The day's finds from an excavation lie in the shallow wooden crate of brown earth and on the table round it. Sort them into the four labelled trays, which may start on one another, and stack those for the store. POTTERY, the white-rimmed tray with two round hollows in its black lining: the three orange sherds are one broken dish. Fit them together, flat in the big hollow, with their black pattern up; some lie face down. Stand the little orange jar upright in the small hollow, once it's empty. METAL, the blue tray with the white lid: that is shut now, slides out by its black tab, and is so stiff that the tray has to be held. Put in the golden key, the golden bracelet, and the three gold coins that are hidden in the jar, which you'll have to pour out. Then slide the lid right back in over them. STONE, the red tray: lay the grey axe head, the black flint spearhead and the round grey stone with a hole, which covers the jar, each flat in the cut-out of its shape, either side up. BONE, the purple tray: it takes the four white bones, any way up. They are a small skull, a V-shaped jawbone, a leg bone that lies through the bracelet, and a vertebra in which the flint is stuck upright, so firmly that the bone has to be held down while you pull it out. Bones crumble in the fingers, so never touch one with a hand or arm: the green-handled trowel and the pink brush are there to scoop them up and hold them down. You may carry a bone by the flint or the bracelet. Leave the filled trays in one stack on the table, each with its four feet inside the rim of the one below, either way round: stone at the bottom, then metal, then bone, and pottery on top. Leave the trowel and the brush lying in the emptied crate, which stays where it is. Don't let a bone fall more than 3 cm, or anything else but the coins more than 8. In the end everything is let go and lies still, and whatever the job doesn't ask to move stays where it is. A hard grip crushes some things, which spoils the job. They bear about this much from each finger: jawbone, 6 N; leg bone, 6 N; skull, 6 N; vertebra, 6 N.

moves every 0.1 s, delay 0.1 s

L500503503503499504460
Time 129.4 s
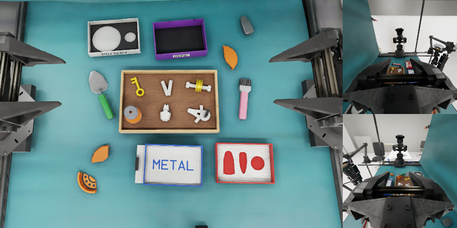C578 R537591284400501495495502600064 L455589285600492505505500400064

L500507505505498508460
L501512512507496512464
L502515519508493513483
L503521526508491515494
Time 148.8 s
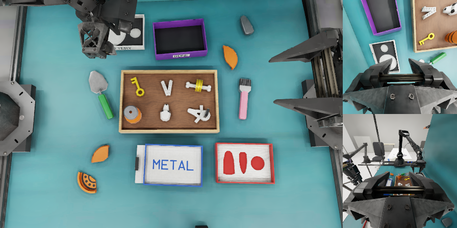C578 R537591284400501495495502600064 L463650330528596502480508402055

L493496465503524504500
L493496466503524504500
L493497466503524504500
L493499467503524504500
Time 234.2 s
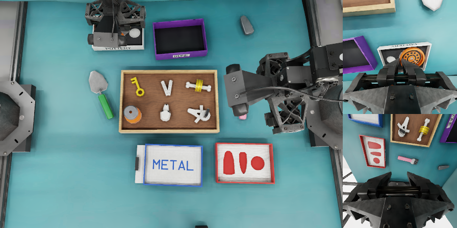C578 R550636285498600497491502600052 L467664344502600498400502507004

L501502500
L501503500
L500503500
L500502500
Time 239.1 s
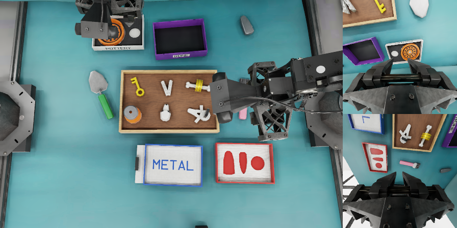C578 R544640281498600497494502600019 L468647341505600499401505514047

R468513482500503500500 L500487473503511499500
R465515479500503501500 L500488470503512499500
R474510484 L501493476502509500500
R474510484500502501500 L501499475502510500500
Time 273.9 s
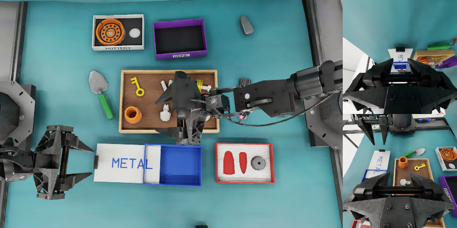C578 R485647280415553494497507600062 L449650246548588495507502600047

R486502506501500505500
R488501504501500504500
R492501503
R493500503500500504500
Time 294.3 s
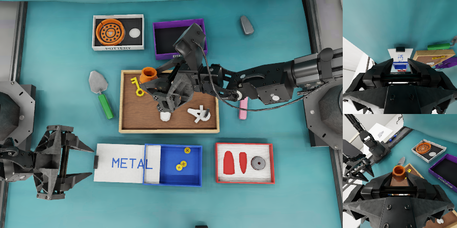C578 R481637302413543522542546578041 L449650246548588495507502600047

R489509538507505492490
R492508529504505494490
R492510529504504494490
R491514531505504493490
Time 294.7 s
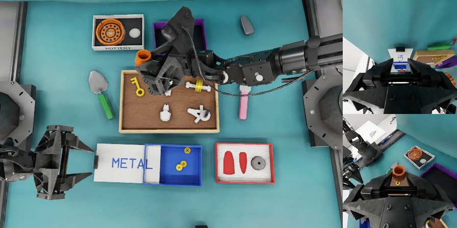C578 R478638313417547530549535580041 L449650246548588495507502600047

R489515537506504492490
R493512528503504495490
R492514526502503495490
R491519528504502493490
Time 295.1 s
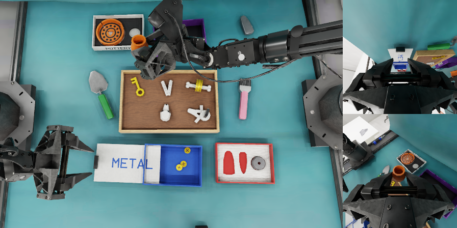C578 R475640325422550537555526579041 L449650246548588495507502600047

R489522534505503492490
R493516527503503494490
R493517526502503494490
R491518528503502493490
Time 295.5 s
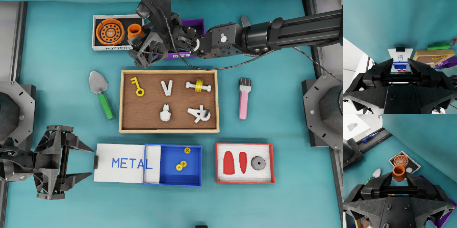C578 R473645335427554542558517579041 L449650246548588495507502600047

R490521530503502493490
R493515525502502496490
R494515519501501496490
R494515514501500496490
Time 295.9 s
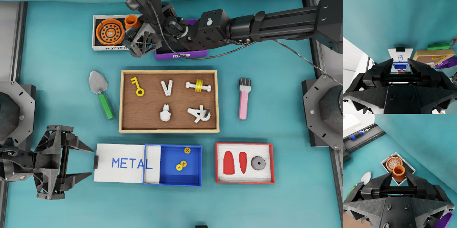C578 R470650345432556546561509579041 L449650246548588495507502600047

R494514512501501497490
R495513510
R496511508500500498490
R497509505
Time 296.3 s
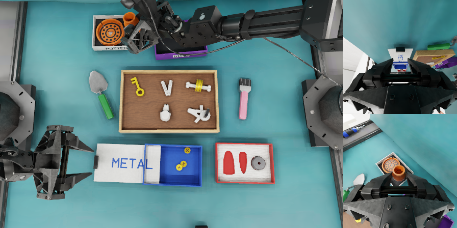C578 R469654349434558548562505578041 L449650246548588495507502600047

R498510504501500498490
R498511502
R498511501
R498508500
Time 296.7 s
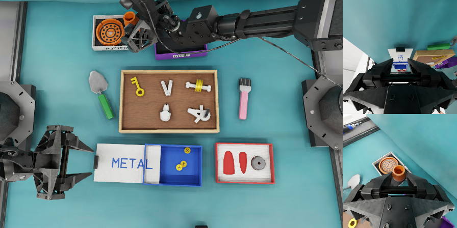C578 R468656351435558549562504578041 L449650246548588495507502600047

R498508500
R498505500
R498504499
R499503500
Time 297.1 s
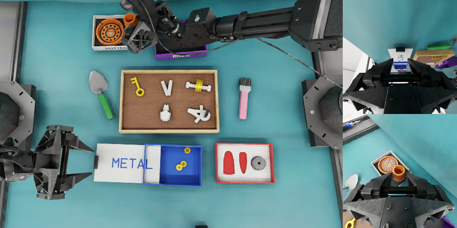C578 R468658351435558549562503578041 L449650246548588495507502600047

R499503499
R499503500
R498501499
R499503499
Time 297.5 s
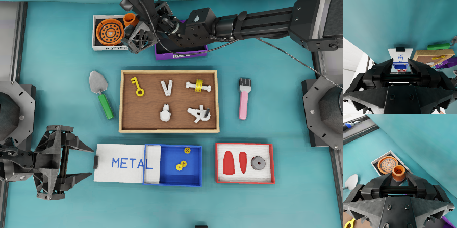C578 R468658351435558549562503578041 L449650246548588495507502600047

hold
hold
hold
hold
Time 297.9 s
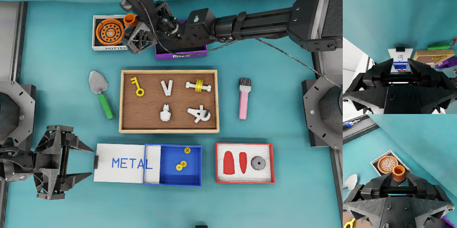C578 R468659351435559549562503578041 L449650246548588495507502600047

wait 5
R500502499499501501490
R500504500
R499506498498501501490
R498507496498501502490
R498504496
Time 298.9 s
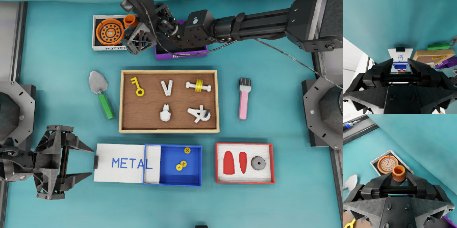C578 R468660351435559549564507577041 L449650246548588495507502600047

R499502497
R500501500
R500500502
R499500501
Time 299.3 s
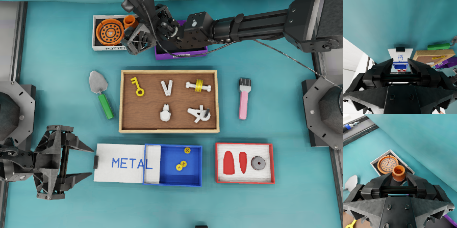C578 R467661351435558548564507577041 L449650246548588495507502600047

R497500501
R497500503
R498500503
hold
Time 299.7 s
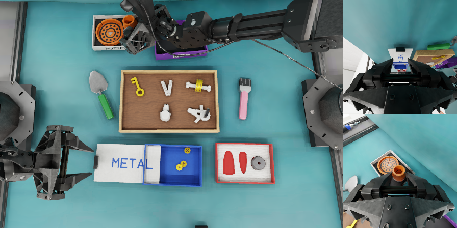C578 R467661352435558548564508577041 L449650246548588495507502600047

hold
hold
R499498501
hold
R499499501500501500516
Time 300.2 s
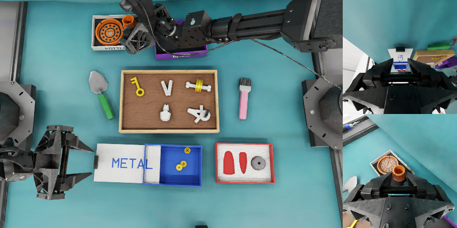C578 R466661352435558548563507577041 L449650246548588495507502600047

R501500500500501500516
R501501500500500500514
hold
hold
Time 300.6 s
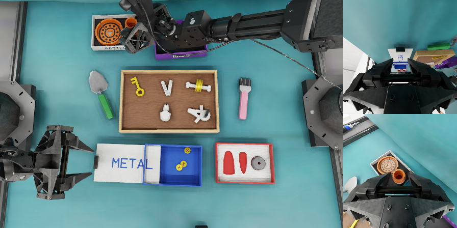C578 R466661352435558549564507577056 L449650246548588495507502600047

R501502499
hold
R501502499
hold
R500497498
R500495496
R501487496
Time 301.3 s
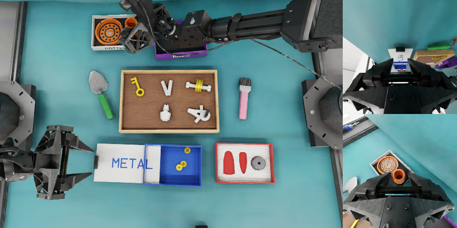C578 R466661352435558549564508576056 L449650246548588495507502600047

R502477496
R501464497
R499453496
R498457497
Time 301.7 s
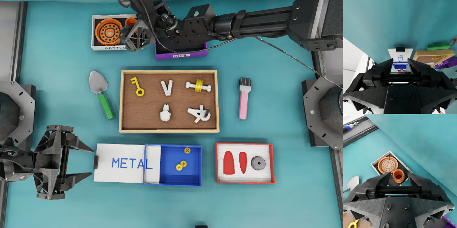C578 R468657352436560549564506577056 L449650246548588495507502600047

R496463496499500503500
R496472497499500503500
R495477498500499504500
R494481498501499504500
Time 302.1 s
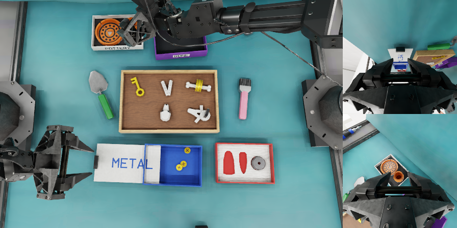C578 R468650351437561548565506576056 L449650246548588495507502600047

R494483498501499503500
R494484498501499503500
R495483498502499503500
R496487498502499502500
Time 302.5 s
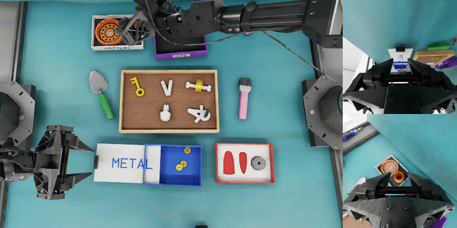C578 R468648351436560548564507576056 L449650246548588495507502600047

R497491499
R498495498
R498498498
R499500498
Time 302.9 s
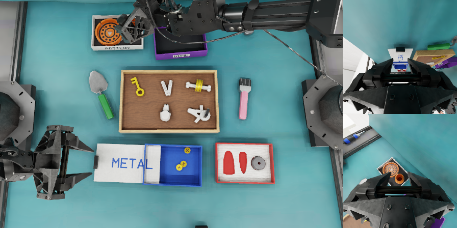C578 R467646351435559549564507576056 L449650246548588495507502600047

R500501498
hold
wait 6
R504501496500498500495
R509501492501495499495
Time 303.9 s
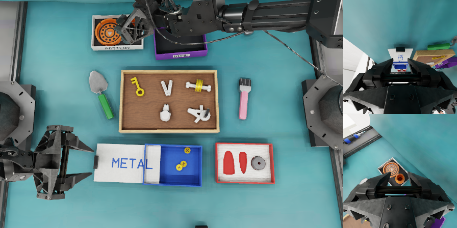C578 R467645351435558549564507577055 L449650246548588495507502600047

R521506482501493497500
R529508475500492495500
R527509476500493495500
R528510475499494495500
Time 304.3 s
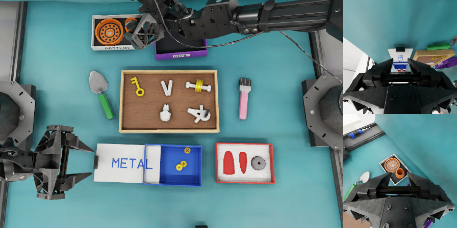C578 R473644346432559545557504582051 L449650246548588495507502600047

R531512472498494495500
R534512470498493495500
R527512477499494495500
R527513478499494494500
